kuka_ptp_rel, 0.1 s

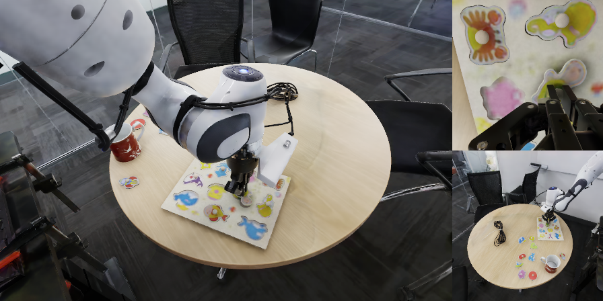R joints -40 67 20 -92 -38 150 -108, 581 -201 30, -3 3 -100, -94 -33 2, 13. Camera 341 -493 589, 39 56 -73, 75 -65 -9

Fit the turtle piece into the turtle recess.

PTP_REL {A1 0.03, A2 -0.10, A3 -0.08, A4 -0.14, A5 -0.09, A6 0.25, A7 0.16}
GRIP(0.5)
